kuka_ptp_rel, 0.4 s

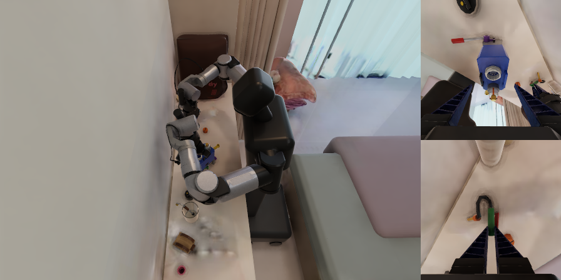R joints -69 -78 61 -107 -89 83 7, 358 -289 48, 4 -6 -100, -78 -63 0, 16. L joints -97 51 -60 -100 114 91 -37, 295 16 183, -17 -19 -97, 77 -64 0, 103. Camera 231 654 1118, 1 -61 -79, -100 -1 0

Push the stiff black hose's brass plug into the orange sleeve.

R: PTP_REL {A1 4.62, A2 -14.78, A3 -6.06, A4 -12.69, A5 -11.95, A6 -11.07, A7 7.09}
R: GRIP(0.0)
L: PTP_REL {A1 3.93, A2 -1.76, A3 -3.25, A4 -3.12, A5 -4.95, A6 -5.25, A7 -1.25}
L: GRIP(101.1)
